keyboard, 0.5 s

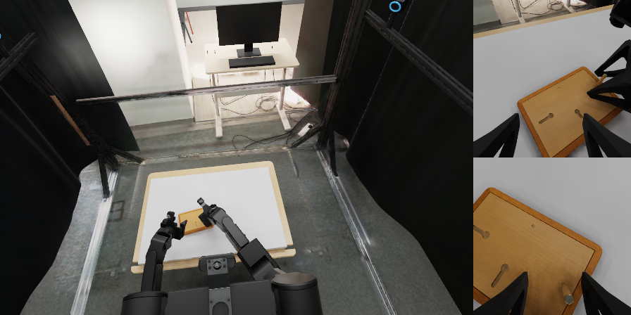R -203 1153 602, -48 75 45, 68 0 73, 50. L -311 1080 535, 25 49 84, 96 0 -29, 58. Camera 1202, -3 76 65, 100 3 0

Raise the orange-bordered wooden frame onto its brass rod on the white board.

R> r1 s1
